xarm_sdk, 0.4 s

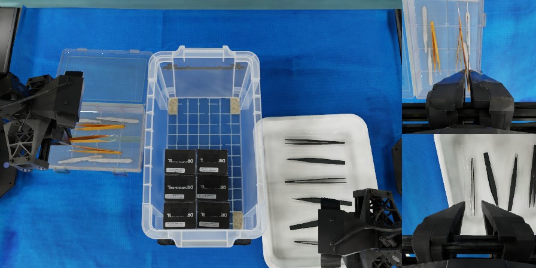R -138 -234 93, 0 22 -98, 100 -8 -2, 22. L 27 242 111, -11 -32 -94, -99 0 11, 3. Camera -163 -2 766, 30 2 -95, 2 -100 -1
right.set_servo_cartesian([-138.3, -234.3, 92.7, -178.9, -12.4, 85.3])
right.set_gripper_position(268)
left.set_servo_cartesian([27.3, 242.3, 110.9, 173.1, -18.5, -87.6])
left.set_gripper_position(41)

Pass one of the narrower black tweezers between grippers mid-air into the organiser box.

right.set_servo_cartesian([-139.7, -238.2, 75.2, -180.0, -11.8, 86.2])
right.set_gripper_position(264)
left.set_servo_cartesian([24.3, 244.1, 88.5, 170.4, -17.2, -86.8])
left.set_gripper_position(0)
